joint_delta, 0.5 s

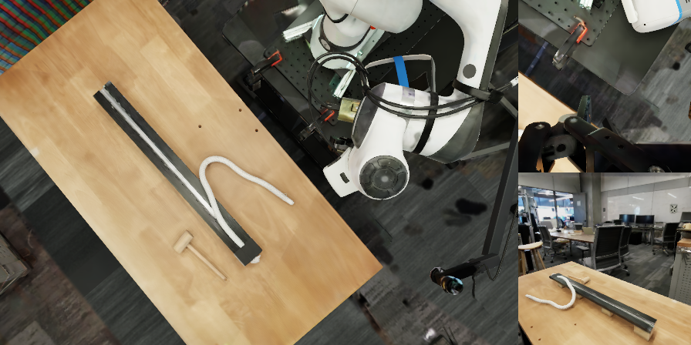R joints 22 -29 22 -145 17 101 -4, 201 251 294, -28 -10 -95, -60 80 9, 83. Camera 456 186 1240, -4 -4 -100, -75 66 0

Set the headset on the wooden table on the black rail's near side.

R728339708290691589528501
